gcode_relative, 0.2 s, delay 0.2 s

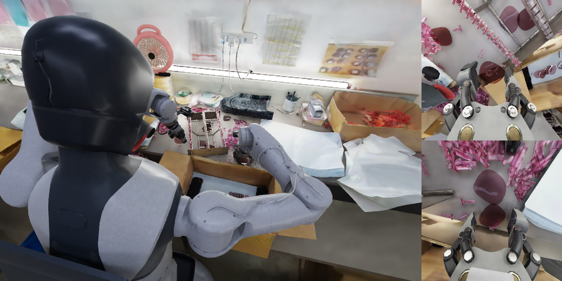R 467 -303 156, 27 7 -96, 29 -96 1, 73. L 456 18 249, 24 -12 -96, -46 -89 -1, 55. Camera -181 -279 935, 68 15 -71, 22 -98 0

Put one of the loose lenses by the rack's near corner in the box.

T1 G91 G1 X-0.2 Y0.9 Z0.3 A0.1 B0.1 C0.1 S32.9
T2 G91 G1 X-19.8 Y-21.5 Z-2.7 A-0.1 B-0.1 C-7.8 S14.3
